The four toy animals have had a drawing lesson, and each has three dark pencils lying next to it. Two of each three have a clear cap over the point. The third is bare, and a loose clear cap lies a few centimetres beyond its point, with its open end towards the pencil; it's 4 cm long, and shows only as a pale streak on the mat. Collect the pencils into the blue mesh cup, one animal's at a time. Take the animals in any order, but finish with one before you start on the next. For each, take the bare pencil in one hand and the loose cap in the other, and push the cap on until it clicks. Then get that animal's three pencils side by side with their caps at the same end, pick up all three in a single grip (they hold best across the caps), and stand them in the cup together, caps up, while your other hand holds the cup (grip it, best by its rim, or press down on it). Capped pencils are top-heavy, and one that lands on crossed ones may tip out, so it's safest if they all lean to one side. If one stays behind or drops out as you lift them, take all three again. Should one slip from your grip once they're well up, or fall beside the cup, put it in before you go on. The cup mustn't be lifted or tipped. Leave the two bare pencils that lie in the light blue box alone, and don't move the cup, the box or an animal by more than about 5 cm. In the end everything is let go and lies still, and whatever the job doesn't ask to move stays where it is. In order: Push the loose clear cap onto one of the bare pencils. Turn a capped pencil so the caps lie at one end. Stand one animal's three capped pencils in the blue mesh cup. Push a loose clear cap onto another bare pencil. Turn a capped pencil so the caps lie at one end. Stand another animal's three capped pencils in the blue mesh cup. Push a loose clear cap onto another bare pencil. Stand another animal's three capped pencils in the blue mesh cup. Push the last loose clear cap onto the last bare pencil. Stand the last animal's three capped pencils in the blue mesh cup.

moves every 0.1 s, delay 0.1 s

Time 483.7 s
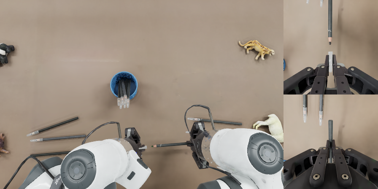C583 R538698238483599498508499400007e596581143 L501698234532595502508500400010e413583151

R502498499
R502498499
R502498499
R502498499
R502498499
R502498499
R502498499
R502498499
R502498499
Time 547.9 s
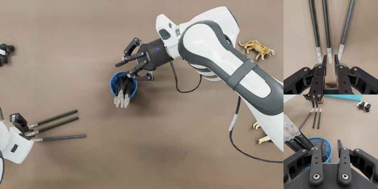C583 R482691293416546472468500595032e594621213 L408714244500600499525499403018e402582147

R501499498
R501500497
R501500497
R501500497
R501500497
R501500497
R501500498
R501500498
hold
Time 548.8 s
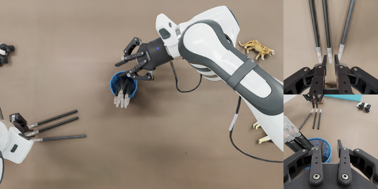C583 R482691293416546471468500595032e594621213 L408714244500600499525499403018e402582147

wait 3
R501502499 L500502501500500500540
R500504499 L500504501500500500540
R499507499 L500507500500500500540
R498510500 L500510501500500500540
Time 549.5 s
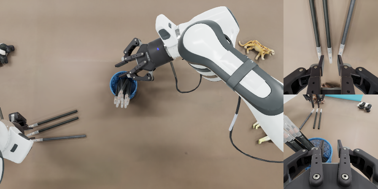C583 R482691293416546471468501595032e594621213 L408714244500600499525499403030e402582147

R497512501 L500512501501500500536
R497514502 L501513502501500500523
R496515504 L501513503501500500511
R495516505 L500513502
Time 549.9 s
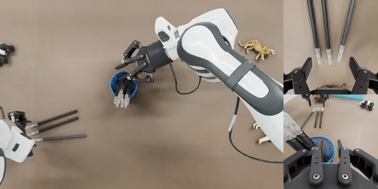C583 R482693291417546470467502594032e594622213 L408716244500600498525498403078e402582149

R495513505 L500513503
R495509506503501500500 L500512503
R495506506503501500500 L500510502
R496504506504501500500 L500507502
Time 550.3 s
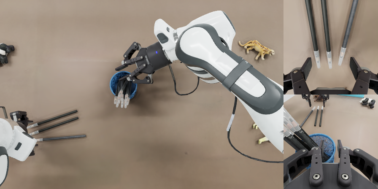C583 R482696291417546470467503594032e593623214 L408720244500600498525498403079e402582152

R496504506503501501500 L500504502
R497504506503500501500 L500502502
R497503504 L500502502
R498503504 L500502502
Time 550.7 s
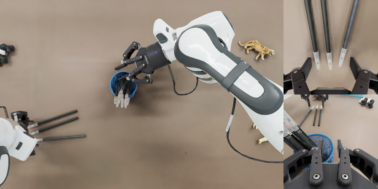C583 R481697292417547471468502595032e593623214 L408721244500600498525498403079e402582153

R498502504 L500502501
R498501503 L500502499
R499499503 L500502498
R499499502 L500502497
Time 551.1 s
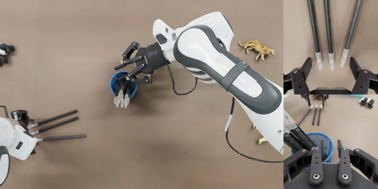C583 R481697292416547471468500595032e593623214 L408721245500600499525499403079e402582153

R499499501 L500501498
R500499500
hold
R501500499500500500468 L500499500501500500460
